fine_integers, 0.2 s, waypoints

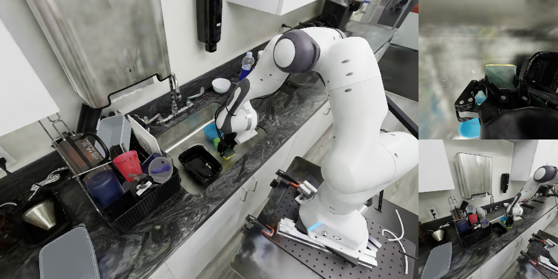R 492 -144 -104, 1 20 -98, 17 97 20, 67. Camera 123 495 782, 41 -54 -73, -80 -60 0
49155,-14385,-10425,-2699,-31033,-3138,6668

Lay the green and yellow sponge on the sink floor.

49855,-15251,-12055,-2448,-31288,-2742,2740
